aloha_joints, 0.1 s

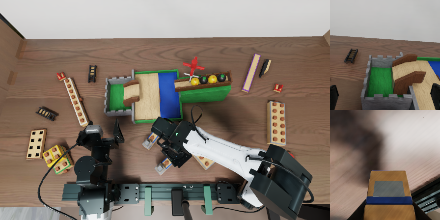R joints 56 100 62 -52 -17 105, 128 23 67, -23 17 -96, -75 -66 7, 31. L joints 3 0 1 -8 1 -3, 240 263 183, 99 5 -14, 6 -100 6, 91. Camera 60 37 806, 34 2 -94, 0 -100 -2
[0.055, 0.007, 0.011, -0.144, 0.024, -0.045, 1.00, 0.985, 1.739, 1.077, -0.904, -0.289, 1.833, 0.34]

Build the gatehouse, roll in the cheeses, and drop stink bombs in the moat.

[0.055, 0.007, 0.011, -0.144, 0.024, -0.045, 1.00, 0.846, 1.644, 1.073, -1.001, -0.328, 1.660, 0.19]
